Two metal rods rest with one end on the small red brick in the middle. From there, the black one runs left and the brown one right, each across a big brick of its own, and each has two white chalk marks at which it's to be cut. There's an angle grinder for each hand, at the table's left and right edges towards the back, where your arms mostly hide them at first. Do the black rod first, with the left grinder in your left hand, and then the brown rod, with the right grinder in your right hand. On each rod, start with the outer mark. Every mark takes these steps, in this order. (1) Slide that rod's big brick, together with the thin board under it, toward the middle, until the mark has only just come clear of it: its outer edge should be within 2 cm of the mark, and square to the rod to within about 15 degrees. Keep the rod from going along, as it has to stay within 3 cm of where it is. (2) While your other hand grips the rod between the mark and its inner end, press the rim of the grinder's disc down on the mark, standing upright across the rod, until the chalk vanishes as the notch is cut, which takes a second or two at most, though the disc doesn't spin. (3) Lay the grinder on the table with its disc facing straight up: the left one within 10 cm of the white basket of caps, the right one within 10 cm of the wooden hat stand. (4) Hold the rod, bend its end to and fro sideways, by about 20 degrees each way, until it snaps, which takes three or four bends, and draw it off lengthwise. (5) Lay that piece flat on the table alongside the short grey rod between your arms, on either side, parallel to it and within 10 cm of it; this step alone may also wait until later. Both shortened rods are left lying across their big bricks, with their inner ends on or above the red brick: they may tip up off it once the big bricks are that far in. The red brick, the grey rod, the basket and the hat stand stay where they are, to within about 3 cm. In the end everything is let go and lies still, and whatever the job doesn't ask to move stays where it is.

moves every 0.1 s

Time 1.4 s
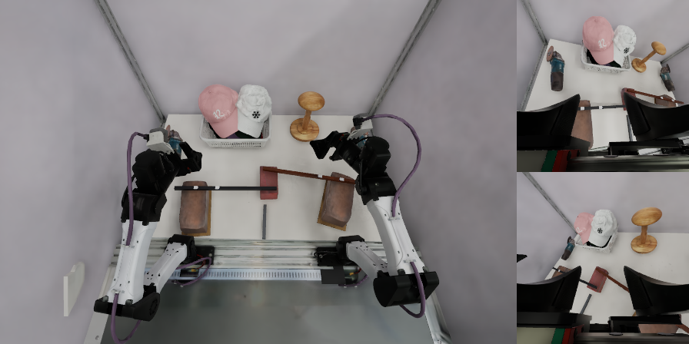C559 R556655376455512588585537538087 L441657364513530594595470497087

R488509498500493496500 L495508497495496496500
R476517495500487491500 L491516494489491492500
R465526493500481487492 L486523491484487489500
R457532491499477485492 L484526489482485487500
R457534491499476484489 L483525488482484486500
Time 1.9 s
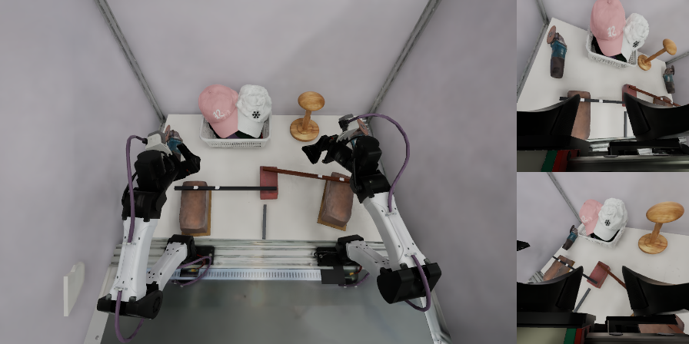C559 R547660375443518580581530551079 L437665362506544590592463511087

R459534491500476483495 L484522487483483486500
R459533490501476483493 L485519486483483485494
R459531489502476484500 L486518486483484485494
R459528488503476484493 L486517486484483485494
R460525489503475484495 L488515486484484485500
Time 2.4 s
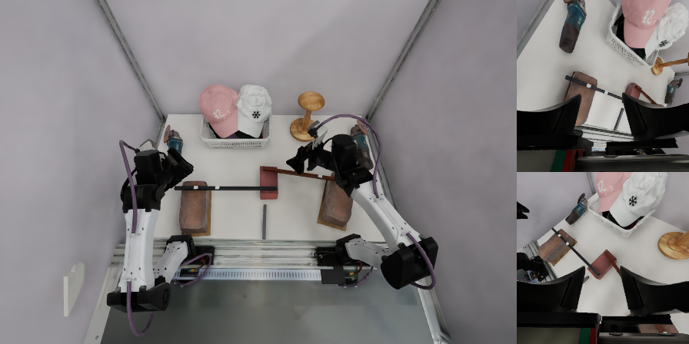C559 R532674372428533561568518571070 L430677358496564576580457541081

R459522489503475485492 L490515486485485484500
R459520490504475485495 L490515486484485484500
R460521489504475486493 L490515486485486484500
R460522488503474486500 L492515486485486484500
R461522488503474486493 L493515487485486484495
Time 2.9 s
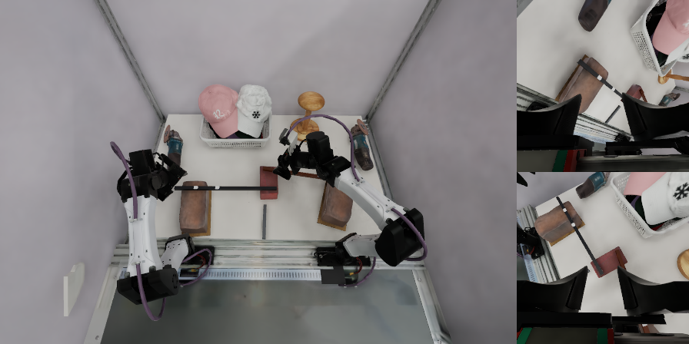C559 R517685369421547539547508588060 L424687354493581558562457566080

R460522488503474486495 L493515487485486484495
R460523486503474486493 L493515487485486484495
R461524486502474486495 L493516487484486484500
R463525486501474486493 L493517486484486484500
R464525486501474486495 L494517486484486484500
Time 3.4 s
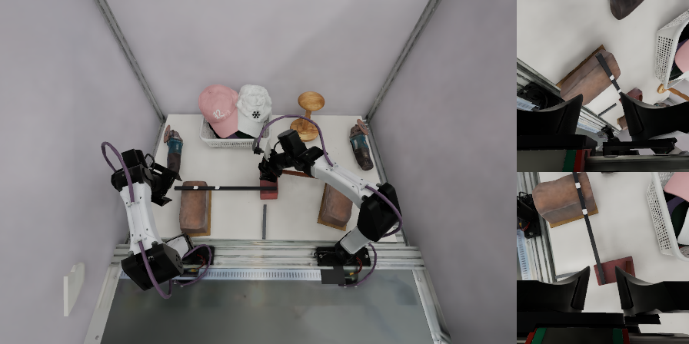C559 R502695367423561516521501598050 L418696350498592539540465585075

R468529485500476487494 L493518486484486485500
R472532484500478488500 L494518486483486484500
R482538486500484492500 L495518486483486485495
R490539490500489496500 L497517486485487486495
R495536493501494499500 L499513487488489488500
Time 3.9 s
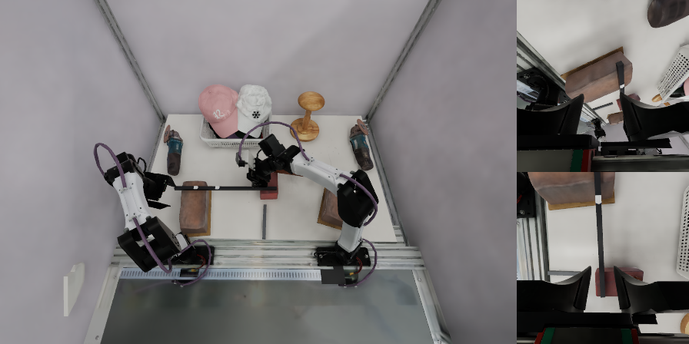C559 R494708364430571501503501600045 L413704346506598521521478595070

R495525496501496500500 L503507490492492490500
R493513498502497501500 L503509488490492489500
R492503499502497502500 L502512488488491488500
R493500498502497502500 L501513487487490487500
R494501497501497502500 L503509488490492489500
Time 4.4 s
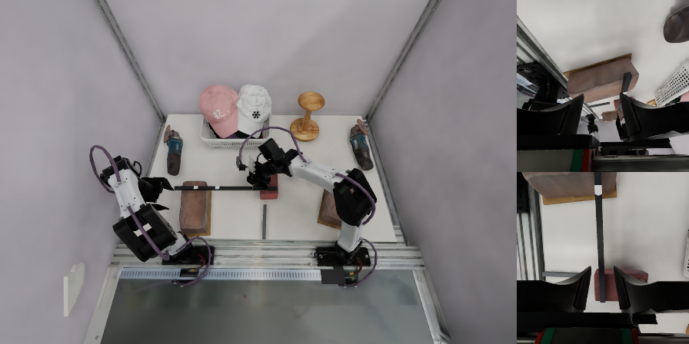C559 R494713364430571501502500600045 L410709345513599512510487599070

R495501496501497501500 L505506489491493491500
R496502496501497501500 L506504489492494491500
R497503496 L506506489491494491500
R499503497 L505507489491493490500
R500501498 L505506489491493491500
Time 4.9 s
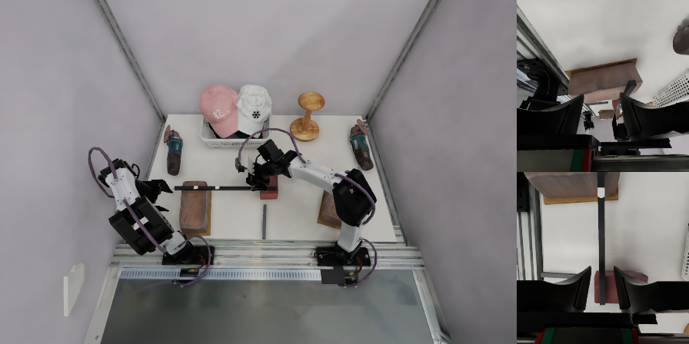C559 R493713364429571501500499600045 L409712344517598506503493600070

L505505488491493491500
L506503489492495492500
L507501490494496493500
L508498491495497494500
L509497491496498494500
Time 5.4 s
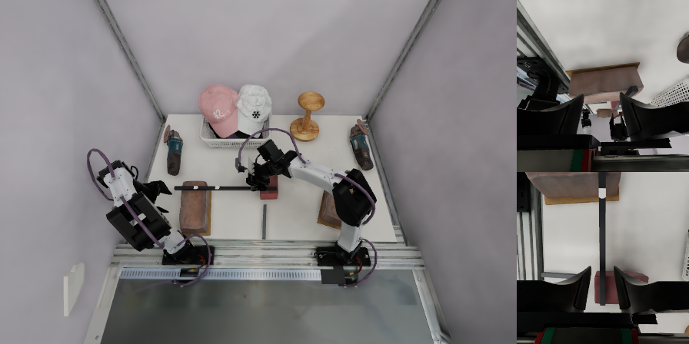C559 R493713363429570500499499600045 L408713343520598503500497600070

L509497491496498494500
L509497491496498495500
L509498492496498495500
L507498495497499496500
L505499497499499497500
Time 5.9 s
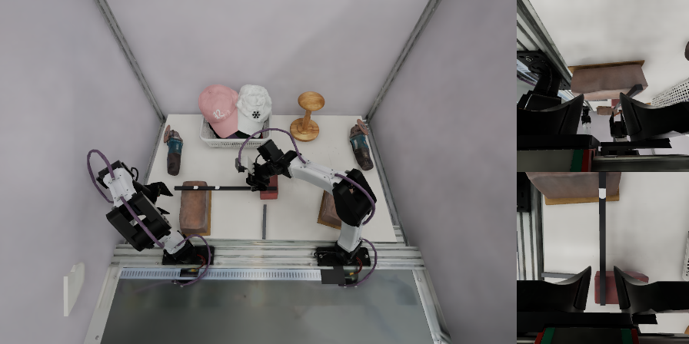C559 R493713363429570500499499600045 L410713341523597500498500600070

L502500499
hold
hold
hold
hold
R500509500499500500495 L501513501500500499500
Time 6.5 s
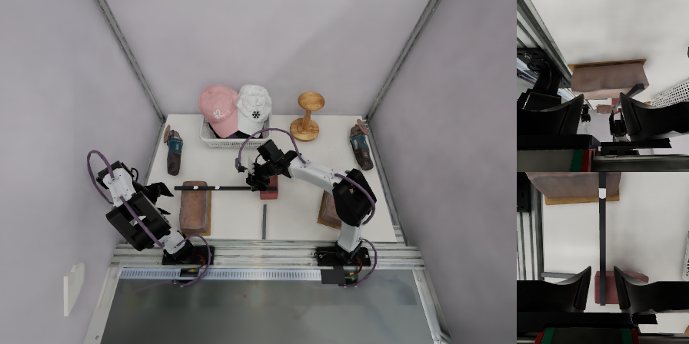C559 R493713363429570500499499600045 L410713341525597500497501600070

R501517501499500500495 L502526502500500497500
R500524501500500500491 L502537503500500496500
R499525503500500500494 L499541507501500496500
R498519505502500501490 L497541510503500497500
R496513507503500502494 L496541511505500498500
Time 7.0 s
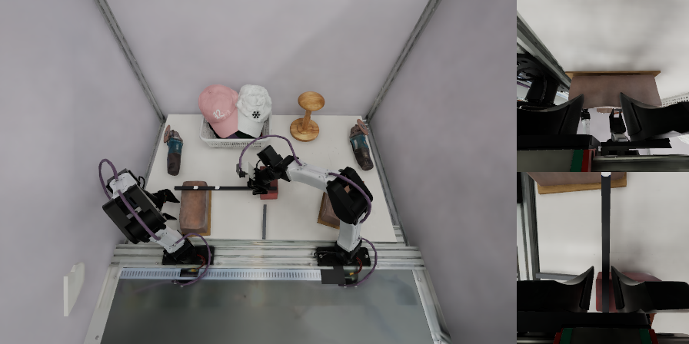C559 R494722362431572498499502600032 L413726339534594495496506600070

R496506507503500502492 L499535511505500499500
R496501507503500502495 L502529511506500500500
R497498506502500502470 L507518511506501502500
R498498505502500502473 L511512510505501502500
R498497504502500501483 L512503508504501500500
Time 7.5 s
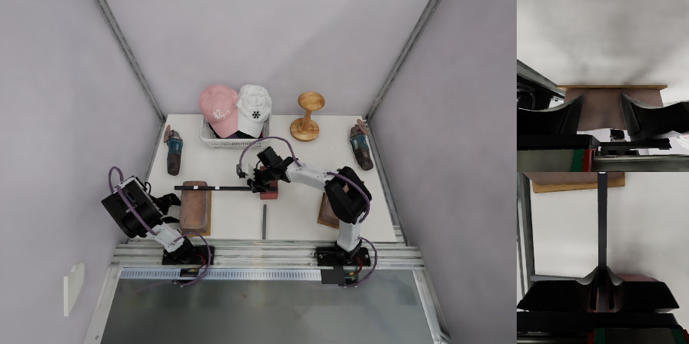C559 R493724363430571499499501600014 L415735340536593498495504600070

R498497502501500501487 L512497506503500498500
R498497502501500501486 L515493503502500495500
R499497503501500501486 L518490501501500492500
R497492503502500503490 L521487501501501490500
R495487504503499505490 L525485500501501488500
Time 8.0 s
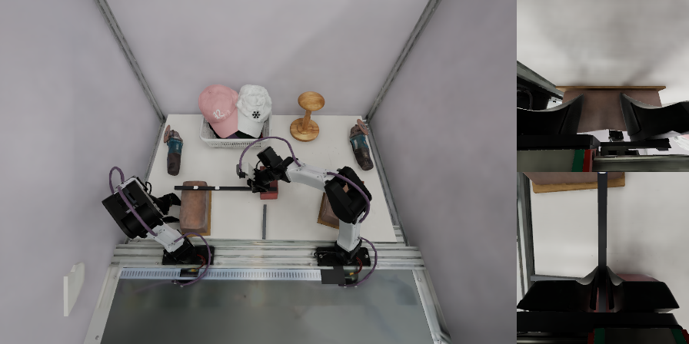C559 R493724363430571499499501600014 L416735340535594498494504600070

R494482505505499507490 L528482499500500486500
R492477505506498509490 L531480498500500484500
R491472506507498511490 L534477497500500482500
R490467506508497513490 L536475496500501480500
R490467506507497513490 L540472495499501478500
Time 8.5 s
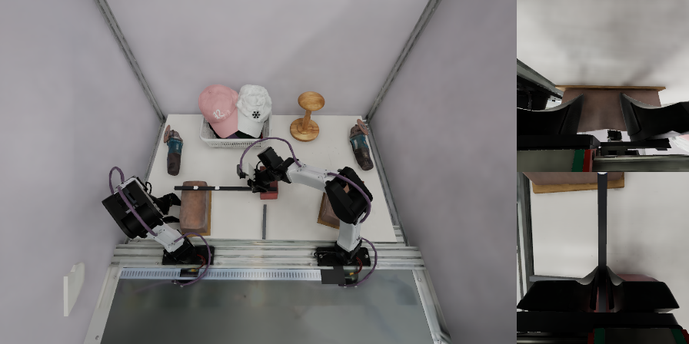C559 R493724363429570500499500600014 L416735340535594498492505600070

R489467506507497512490 L543470494499500476500
R488467505506497512490 L546467493499500474500
R488467505506496511490 L549465492499500472500
R488467505506496511490 L552464492499500471500
R488467505506497511490 L555463491499501471500
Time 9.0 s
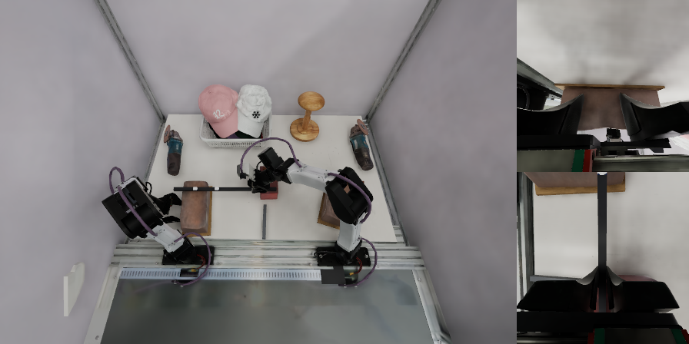C559 R493723362428569498497500600014 L417735340538593498491506599070

R489468506506498511490 L557465491499501473500
R491470507506499509490 L558467492499501474500
R494478507505500507490 L557468491499500476500
R498490505502500503490 L555470492499500478500
R500500504 L553471492498500479500
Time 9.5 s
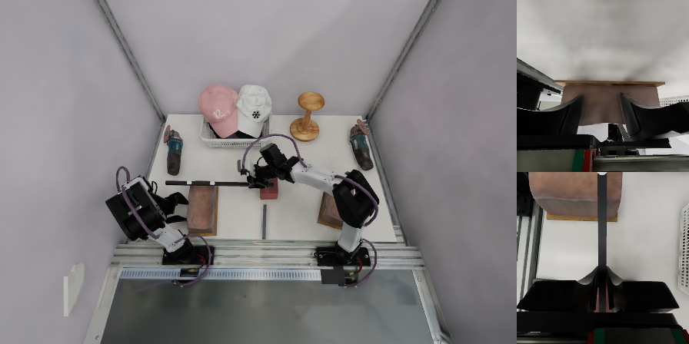C559 R490714363421561500495493600014 L424733340543590498493505600070

R502505502 L550473493499500481500
R501505501 L548474494499500481500
R501504501 L547476494499499482500
R500504501 L546477494499499482500
R501504501 L545478495499499483500
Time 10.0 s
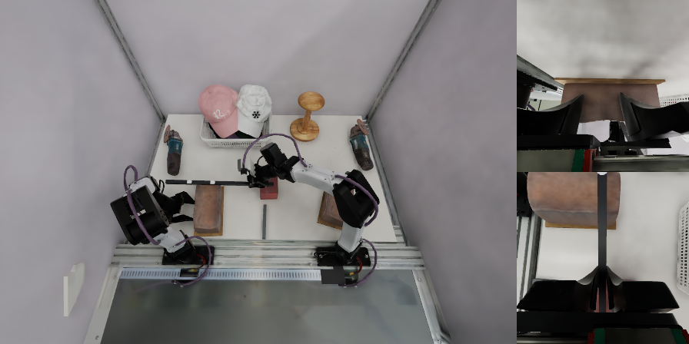C559 R490713364420561501496493600014 L431732341544590498494505600070

R501504500 L544480495500500483500
R502506499 L543481496500500484500
R502507499 L529489498501501490500
R501506500 L516496500501501495500
R501505500 L507500501502501498500
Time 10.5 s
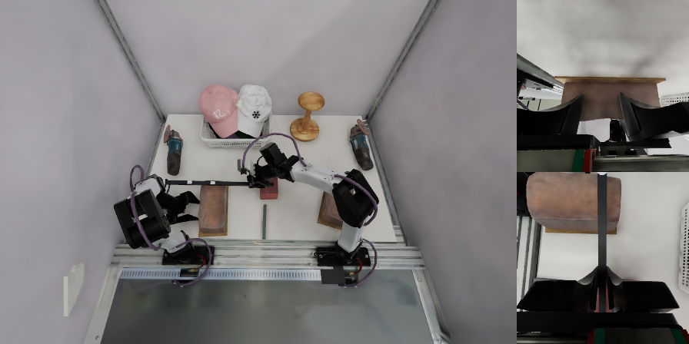C559 R490714363421562500495494600014 L435731341545589498494505600070

R502508500499501497490 L502504502502502500500
R503511500499502495490 L499506503503502502500
R504514499498502494490 L497509503503502504500
R504515499498502494490 L495510504503502505500
R505513498498502494490 L493509504503503506500
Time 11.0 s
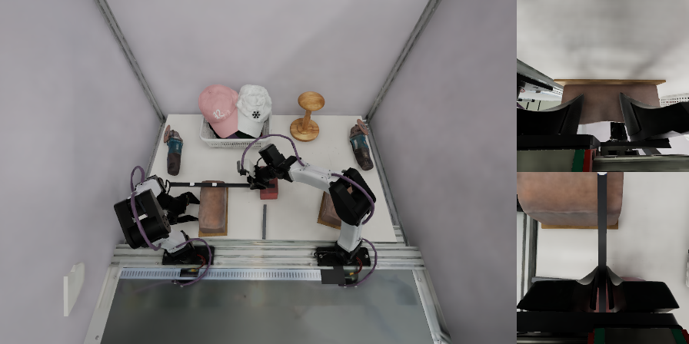C559 R492718364425566500497497600014 L435733341544590499494504600070

R504511498498502495490 L491509505502503507500
R503509498498502495490 L490509504502503508500
R503510499498502495490 L490510503501503508500
R502508498498502496490 L491508503501502507500
R502506497498501497490 L493506502501502506500
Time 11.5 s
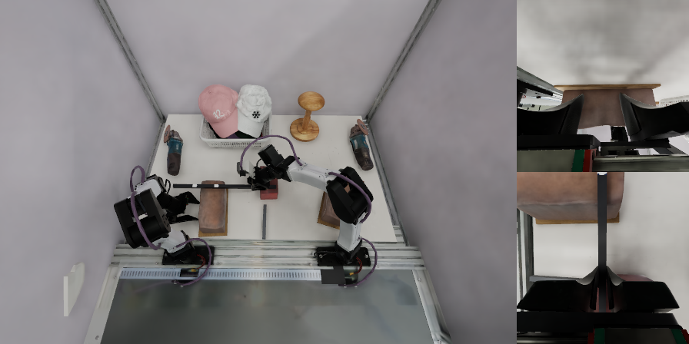C559 R493721364428569500499499600014 L433735342539592500494502600070

R501503497 L495505502501502504500
R500502497 L496504501501502504500
R500501497 L496503501501502503500
R500501497 L497503501501502503500
R500501497 L497502501501502503500
